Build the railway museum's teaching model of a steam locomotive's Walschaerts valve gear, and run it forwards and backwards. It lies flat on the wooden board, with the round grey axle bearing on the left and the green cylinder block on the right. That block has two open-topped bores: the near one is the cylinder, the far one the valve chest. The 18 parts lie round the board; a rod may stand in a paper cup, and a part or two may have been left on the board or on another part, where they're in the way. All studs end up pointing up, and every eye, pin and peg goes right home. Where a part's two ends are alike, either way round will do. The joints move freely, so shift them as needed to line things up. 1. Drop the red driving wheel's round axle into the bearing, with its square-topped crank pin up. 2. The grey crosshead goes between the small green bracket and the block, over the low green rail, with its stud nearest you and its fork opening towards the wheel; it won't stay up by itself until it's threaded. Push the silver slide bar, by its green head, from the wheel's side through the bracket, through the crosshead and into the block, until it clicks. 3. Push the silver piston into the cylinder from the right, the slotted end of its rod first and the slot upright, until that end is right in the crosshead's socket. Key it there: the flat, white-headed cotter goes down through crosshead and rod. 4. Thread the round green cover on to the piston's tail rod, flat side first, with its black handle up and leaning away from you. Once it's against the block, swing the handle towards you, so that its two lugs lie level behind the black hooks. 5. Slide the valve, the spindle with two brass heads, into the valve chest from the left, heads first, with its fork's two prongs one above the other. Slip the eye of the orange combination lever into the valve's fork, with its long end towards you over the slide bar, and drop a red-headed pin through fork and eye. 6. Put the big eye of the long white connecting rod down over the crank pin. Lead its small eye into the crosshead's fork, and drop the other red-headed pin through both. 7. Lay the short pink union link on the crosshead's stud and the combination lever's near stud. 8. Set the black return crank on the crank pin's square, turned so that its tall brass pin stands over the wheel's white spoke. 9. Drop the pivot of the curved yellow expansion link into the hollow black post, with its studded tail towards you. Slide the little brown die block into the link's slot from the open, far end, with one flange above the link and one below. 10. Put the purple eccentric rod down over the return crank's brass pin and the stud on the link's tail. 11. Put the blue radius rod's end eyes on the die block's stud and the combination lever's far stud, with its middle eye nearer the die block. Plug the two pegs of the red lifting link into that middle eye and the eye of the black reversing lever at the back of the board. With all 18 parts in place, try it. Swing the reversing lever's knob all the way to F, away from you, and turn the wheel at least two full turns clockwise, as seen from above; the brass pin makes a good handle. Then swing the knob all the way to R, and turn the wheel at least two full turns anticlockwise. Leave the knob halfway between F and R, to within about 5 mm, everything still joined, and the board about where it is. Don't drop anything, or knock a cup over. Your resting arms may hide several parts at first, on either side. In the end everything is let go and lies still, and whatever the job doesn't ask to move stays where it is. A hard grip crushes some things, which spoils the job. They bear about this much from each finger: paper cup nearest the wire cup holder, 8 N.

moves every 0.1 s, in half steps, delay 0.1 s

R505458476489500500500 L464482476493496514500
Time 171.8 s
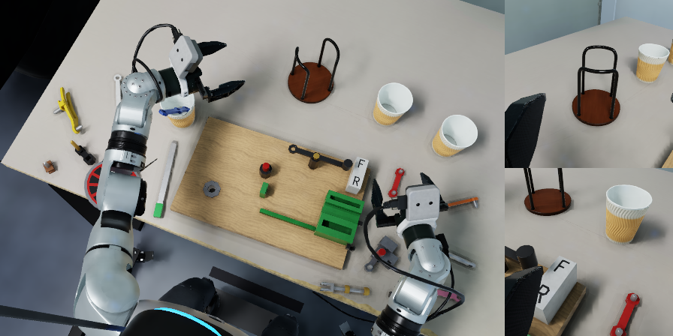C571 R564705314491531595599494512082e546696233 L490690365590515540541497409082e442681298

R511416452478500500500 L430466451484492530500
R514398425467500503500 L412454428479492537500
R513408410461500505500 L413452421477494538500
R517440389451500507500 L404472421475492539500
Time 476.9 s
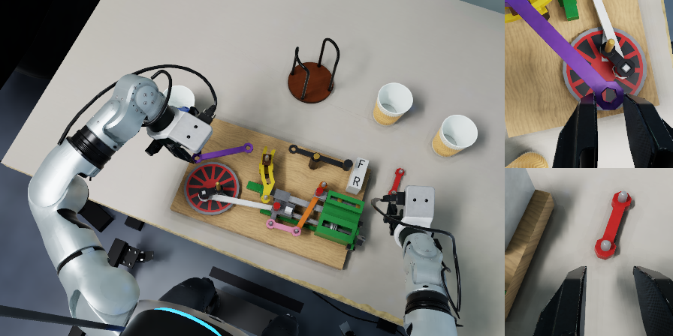C571 R571728308505566575600500494028e556673237 L474703320537588470440499420017e428667297

L542540465498558496490
L541544468498558496490
L525528483498536494490
L511508495500514494490
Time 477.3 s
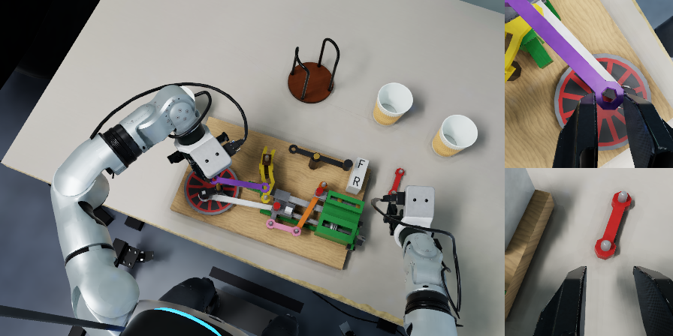C571 R571728308505566575600500494028e556673237 L481712313524588458416497446017e434669300

L504494505
L508490503500498494490
L509488505500496494490
L509488505500496494490
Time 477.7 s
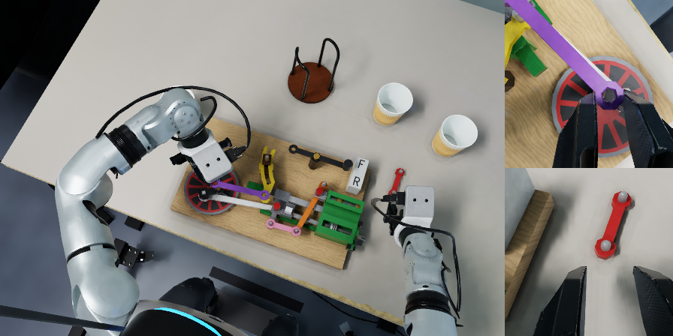C571 R571728308505566575600500494028e556673237 L480712313524588458415497447017e435669300

L509490505
L506492504
L503494503
hold
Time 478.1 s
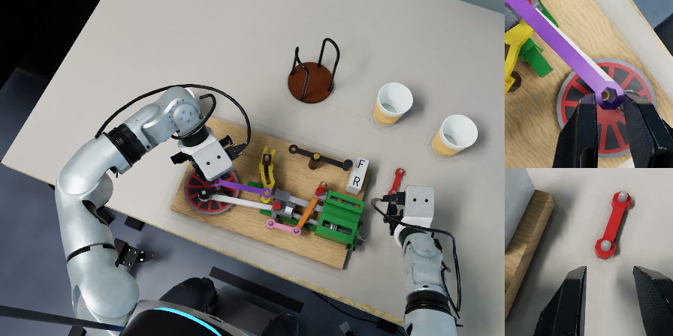C571 R571728308505566575600500494028e556673237 L481711314526587458416499446017e435669300

hold
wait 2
L498506501496502502490
L498512501
L496514500494502502490
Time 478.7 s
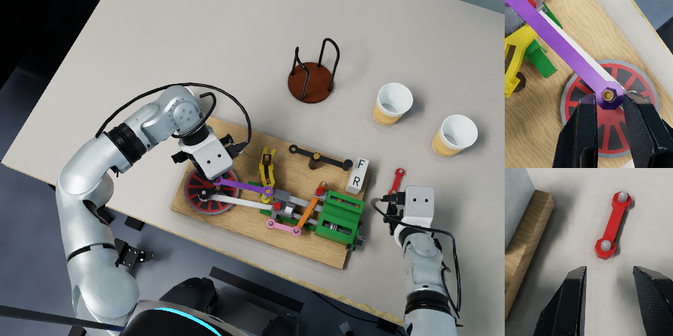C571 R571728308505566575600500494028e556673237 L481711314527586457416499445017e436669300

L495510498
L497508497
L497504497
L498504496
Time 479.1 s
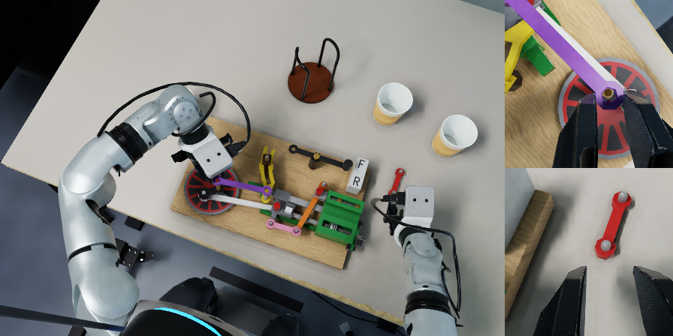C571 R571728308505566575600500494028e556673237 L481712314527586456416498445017e436669300

L498504496
hold
hold
hold
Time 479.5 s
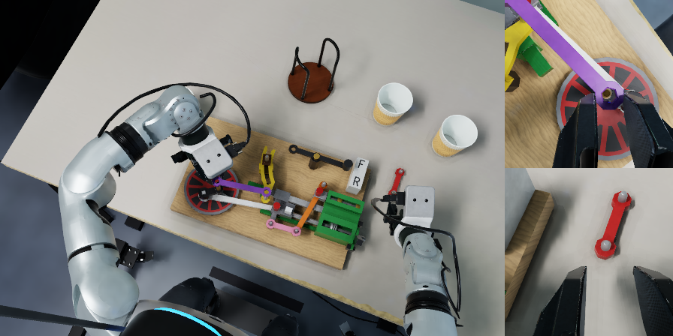C571 R571728308505566575600500494028e556673237 L481713314526586456416498446017e436669301

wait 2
L500504500
L500506500
L498508501
L499510503
L496516502e501488502
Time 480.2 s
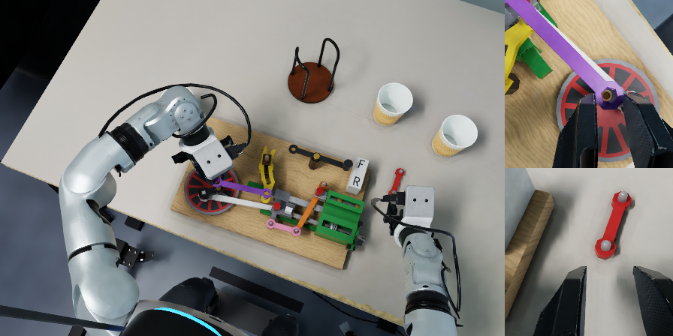C571 R571728308505566575600500494028e556673237 L481713314526586456415498447017e437669301

L496520502e501486502
L496518500
L497518499
L498516501
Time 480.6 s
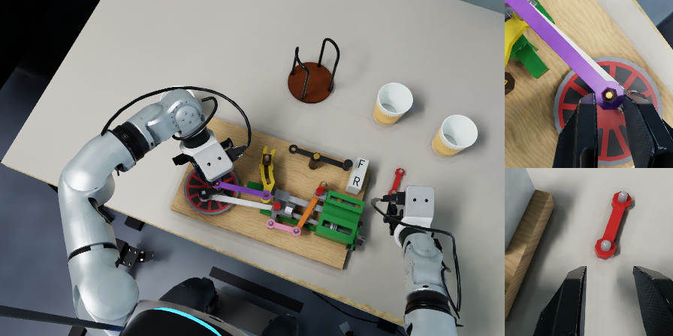C571 R571728308505566575600500494028e556673237 L481716314525586456415498447017e437668301

L498516501
L498516501
L496518502e503492501
L496516502e503490503
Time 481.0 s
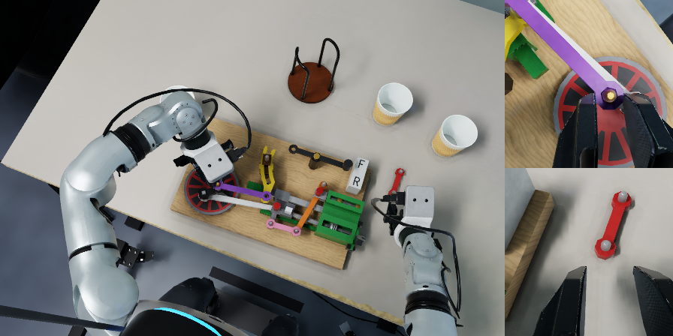C571 R571728308505566575600500494028e556673237 L481718314525586456415498447017e438668301

L497514499
L496514502
L498514501
L498516501
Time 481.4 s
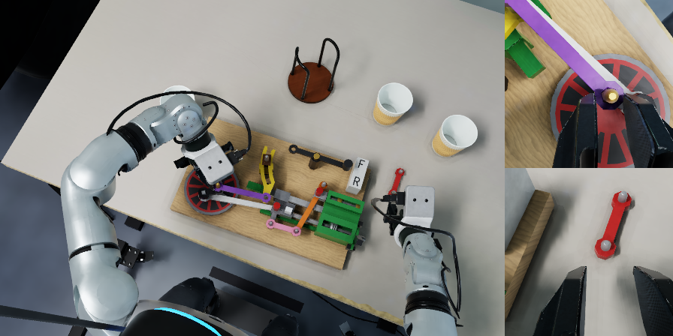C571 R571728308505566575600500494028e556673237 L481720314525586455415498447017e438668301

L498520501
L496518502
L496518500e505496502
L495514498e503494501
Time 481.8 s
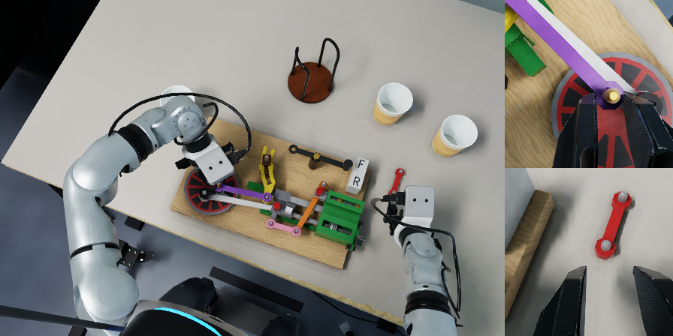C571 R571728308505566575600500494028e556673237 L481722314526586456415498447017e439668301

L497508497
L497504499
L497504499
L497502499
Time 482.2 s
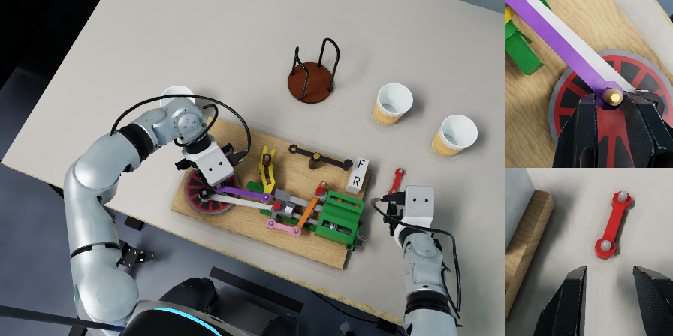C571 R571728308505566575600500494028e556673237 L481722314526586456416498446017e439668301

hold
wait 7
L500502500500500500516
L500502500500500500516
L500502500502498499512
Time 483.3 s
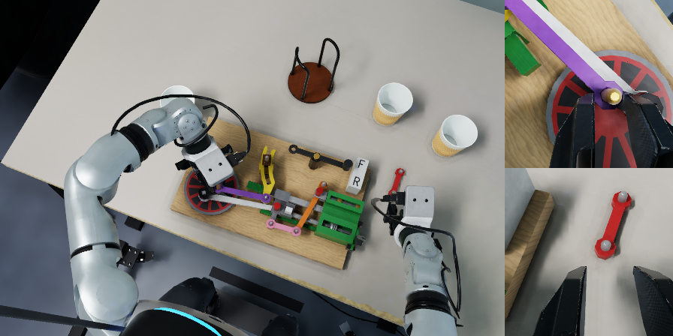C571 R571728308505566575600500494028e556673237 L481723313525586455415497447030e439668301

hold
hold
hold
hold
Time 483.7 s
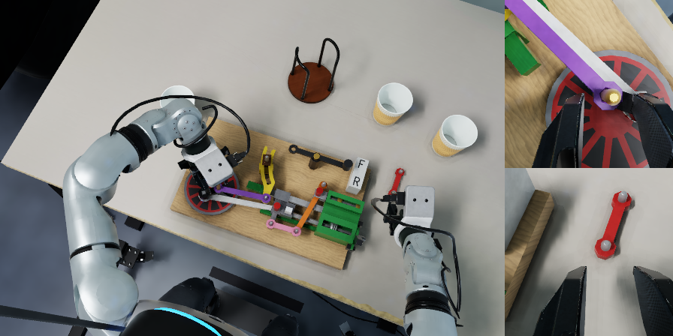C571 R571728308505566575600500494028e556673237 L481723314526586456416498446031e439667301

L497484508
L494470516
L488454524500494494506
L485448532500484485506
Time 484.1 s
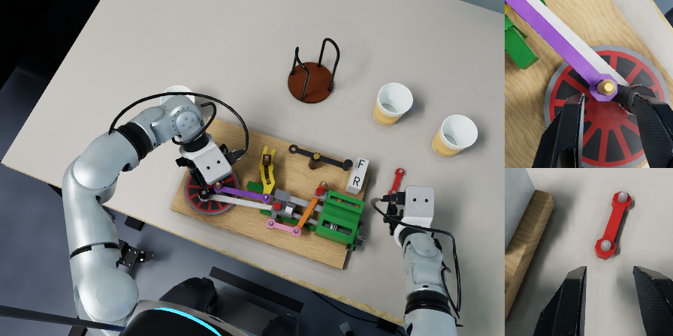C571 R571728308505566575600500494028e556673237 L479720316526586456416497445034e437667301

L479460533502470473500
L479476528502458464500
L478486526501450456500
L482488525503446451500
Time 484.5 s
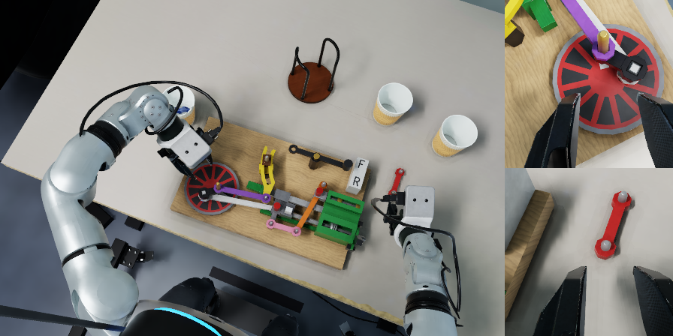C571 R571728308505566575600500494028e556673237 L472717321553579468437511423037e428666297

L483484531505442448500
L481482532506440448500
L480480534506440448500
L477478538506440448500
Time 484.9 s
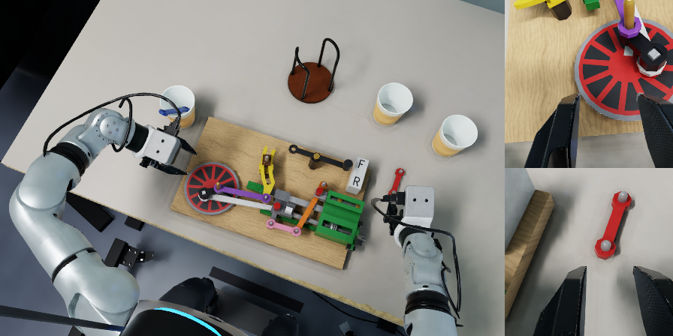C571 R571728308505566575600500494028e556673237 L467717325577563491470524408037e419668291

L476476540506440448500
L469476541507438449500
L465476541507436449500
L463478541507436449500
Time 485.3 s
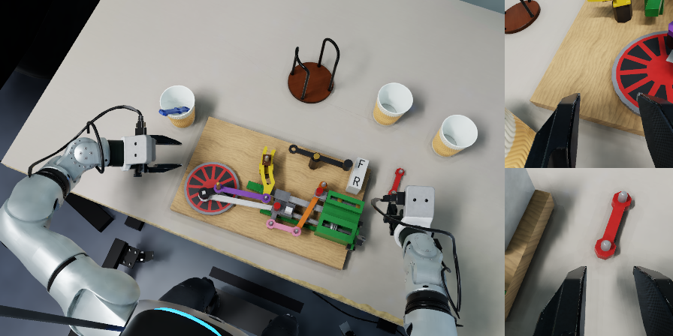C571 R571728308505566575600500494028e556673237 L461716331589535528519527406037e414672285

L459478543507436449500
L459480541508436451500
L453482539506434452500
L454484534506436452500
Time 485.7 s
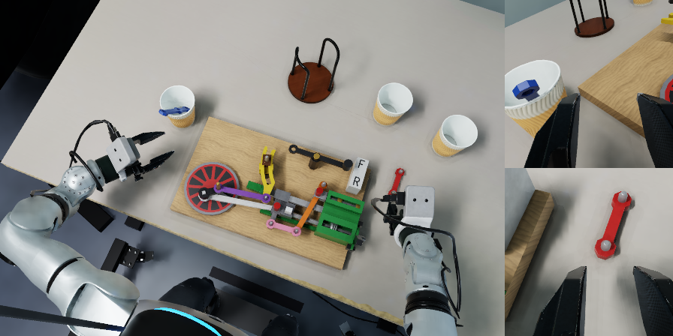C571 R571728308505566575600500494028e556673237 L455714338578510562560517422037e413679281

L451488533504436453500
L450490531504436453500
L464490522503458471500
L478494509504480488500
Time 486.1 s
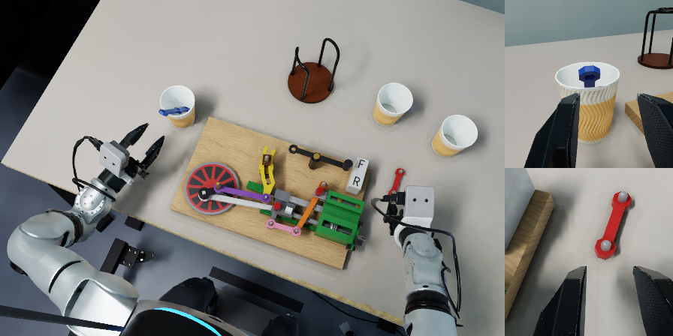C571 R571728308505566575600500494028e556673237 L450713343556493583583501444037e414684280

L488496503
L491500499
L493502499
L493500499
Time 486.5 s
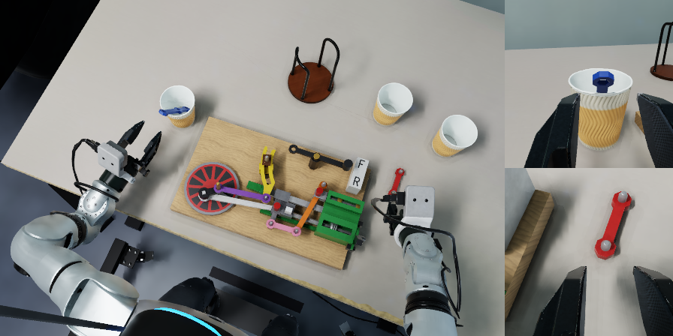C571 R571728308505566575600500494028e556673237 L449712344554491584584500446037e415685279

L497500497
hold
hold
hold
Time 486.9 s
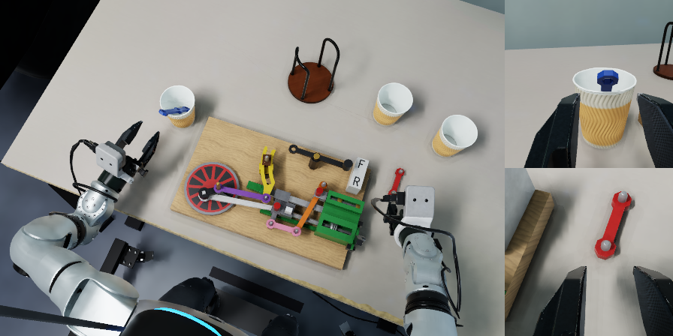C571 R571728308505566575600500494028e556673237 L448712344553491585585501447037e415685280

hold
L512504512497502499493
L521506524497502497493
L523508529496502495500
L511504521
